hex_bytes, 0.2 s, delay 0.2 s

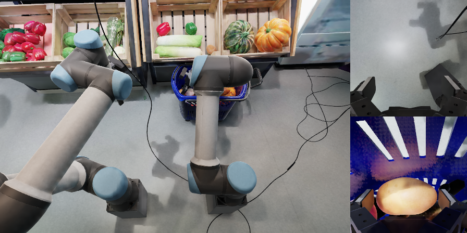R 40 1051 890, -41 91 -2, 29 15 94, 85. L -270 652 520, 0 100 0, 79 0 -62, 85. Camera 1271, -1 84 54, 100 1 0

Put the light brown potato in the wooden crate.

7FD7FF7F6800800800011800800800800800800001
